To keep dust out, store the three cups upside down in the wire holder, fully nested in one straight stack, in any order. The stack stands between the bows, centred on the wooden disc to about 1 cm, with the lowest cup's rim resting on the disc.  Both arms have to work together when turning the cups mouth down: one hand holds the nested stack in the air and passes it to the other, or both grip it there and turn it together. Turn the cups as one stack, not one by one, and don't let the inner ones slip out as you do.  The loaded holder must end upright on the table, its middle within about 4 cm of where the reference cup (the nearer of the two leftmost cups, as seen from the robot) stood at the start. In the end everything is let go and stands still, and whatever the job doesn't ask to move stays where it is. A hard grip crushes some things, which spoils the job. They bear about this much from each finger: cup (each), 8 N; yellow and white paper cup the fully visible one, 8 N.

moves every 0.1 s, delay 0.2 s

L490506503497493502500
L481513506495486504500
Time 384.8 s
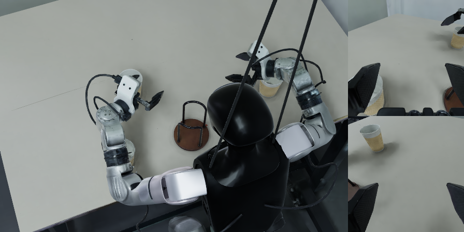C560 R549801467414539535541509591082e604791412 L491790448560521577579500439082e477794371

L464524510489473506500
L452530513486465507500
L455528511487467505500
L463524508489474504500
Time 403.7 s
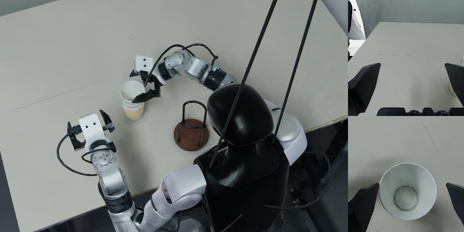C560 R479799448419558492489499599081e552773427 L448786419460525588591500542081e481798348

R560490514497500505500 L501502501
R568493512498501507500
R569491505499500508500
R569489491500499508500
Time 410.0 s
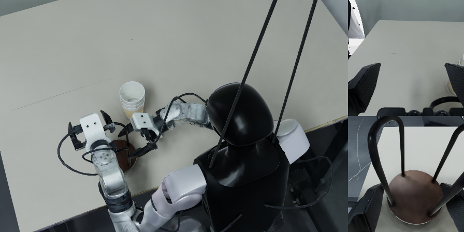C560 R472811407416541465461500592067e553794415 L448787419460526588591501541081e481798348

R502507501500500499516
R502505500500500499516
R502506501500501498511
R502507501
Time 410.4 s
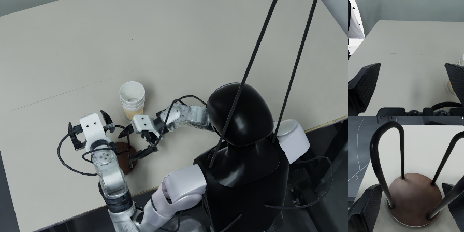C560 R472813407416541465461499592075e554794414 L448787419460526588591501541081e481798348

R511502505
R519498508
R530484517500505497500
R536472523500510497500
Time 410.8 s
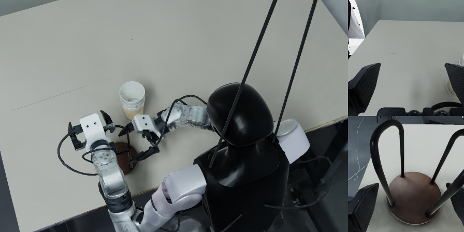C560 R474813408416542466462499592081e556795415 L448787419460526588591501541081e481798348

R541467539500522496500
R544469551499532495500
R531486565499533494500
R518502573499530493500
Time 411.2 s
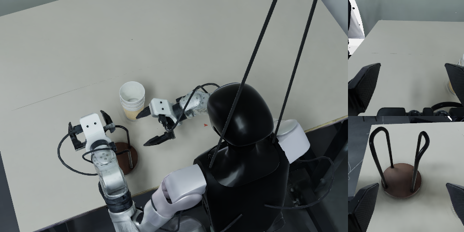C560 R486803419412544481478498598081e563795419 L448787419460526588591501541081e481798348

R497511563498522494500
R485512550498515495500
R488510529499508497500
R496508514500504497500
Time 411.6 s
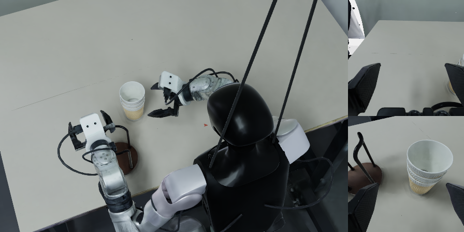C560 R489800439413548508509500600081e563793421 L448787419460526588591501541081e481798348

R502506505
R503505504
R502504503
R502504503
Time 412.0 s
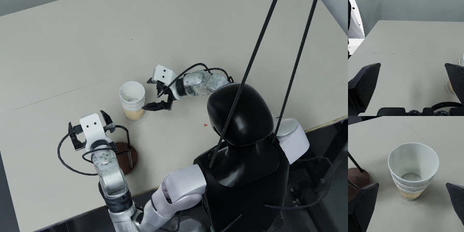C560 R487802444414549512513500599081e560791422 L448787419460526588591501541081e481798348

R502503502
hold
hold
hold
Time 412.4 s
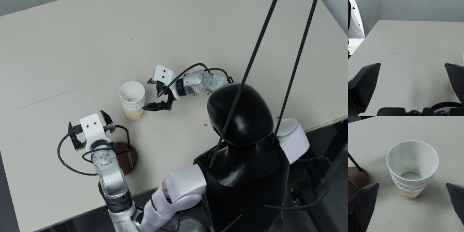C560 R487803444414550512514500599081e560791422 L448787419460526588591501541081e481798348

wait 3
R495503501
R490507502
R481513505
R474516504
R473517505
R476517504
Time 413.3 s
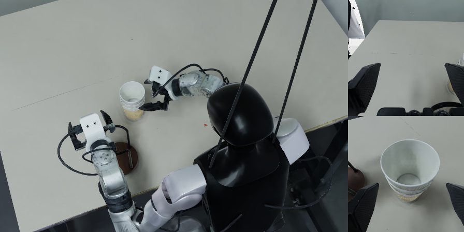C560 R483805446415551513514499599081e558790421 L448787419460526588591501541081e481798348

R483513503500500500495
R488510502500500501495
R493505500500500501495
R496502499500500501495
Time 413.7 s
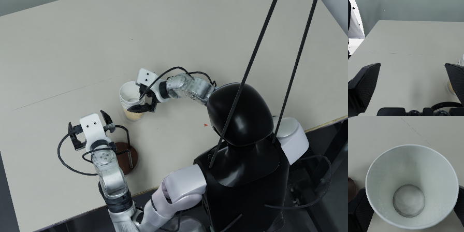C560 R476810447415551513515500599078e552787420 L448787419460526588591501541081e481798348

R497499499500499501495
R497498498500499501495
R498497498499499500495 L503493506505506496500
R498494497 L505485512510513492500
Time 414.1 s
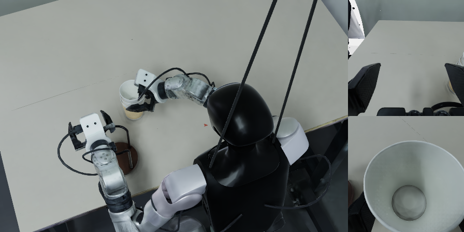C560 R475812448415551513515499599072e551786420 L448787419460526588591501541081e481798348

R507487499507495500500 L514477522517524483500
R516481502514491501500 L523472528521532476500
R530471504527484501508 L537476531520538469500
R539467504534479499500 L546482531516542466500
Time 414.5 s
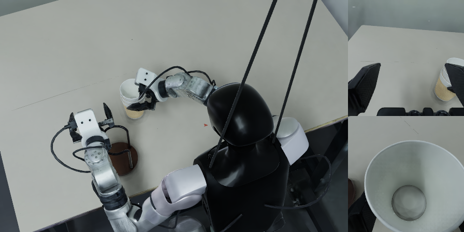C560 R476809448415550513512496599071e553786421 L451781425480518596596485522081e479796351

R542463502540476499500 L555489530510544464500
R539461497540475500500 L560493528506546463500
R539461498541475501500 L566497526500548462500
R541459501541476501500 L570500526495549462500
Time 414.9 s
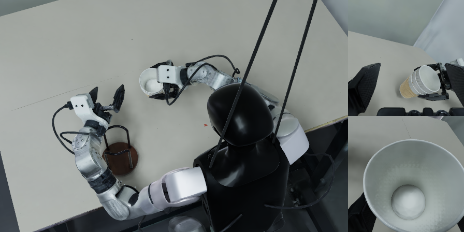C560 R492798453413547514490456589071e569785428 L467774437532496595581449470081e475793363

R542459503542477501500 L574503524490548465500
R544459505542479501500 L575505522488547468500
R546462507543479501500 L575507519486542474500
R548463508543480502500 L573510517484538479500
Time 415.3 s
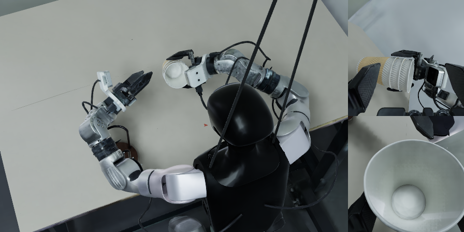C560 R507786456410543512469420552071e587779430 L493772446573474563524423441081e477788380

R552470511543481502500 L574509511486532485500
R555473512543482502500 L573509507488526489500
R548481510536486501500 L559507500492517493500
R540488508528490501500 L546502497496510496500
